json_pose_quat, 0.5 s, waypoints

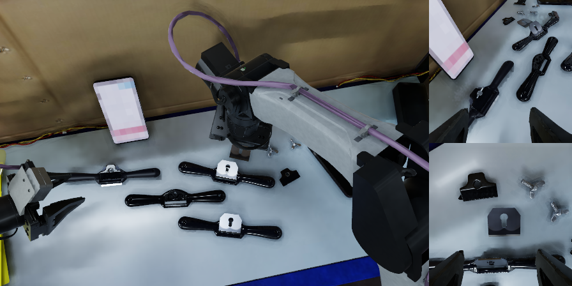R 411 -62 81, 14 -5 -99, -42 -91 -1, 57. L 354 269 111, 36 -82 -44, -92 -40 1, 50. Camera 112 50 739, 41 -8 -91, -19 -98 0
{"right": {"position": [0.411, -0.062, 0.081], "rotation": [0.011, 0.974, -0.215, 0.075], "gripper": 0.057}, "left": {"position": [0.354, 0.269, 0.111], "rotation": [0.292, 0.711, -0.463, 0.441], "gripper": 0.050}}

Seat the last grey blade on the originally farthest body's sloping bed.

{"right": {"position": [0.415, -0.066, 0.066], "rotation": [0.002, 0.978, -0.208, 0.004], "gripper": 0.058}, "left": {"position": [0.353, 0.268, 0.111], "rotation": [0.292, 0.711, -0.464, 0.441], "gripper": 0.049}}
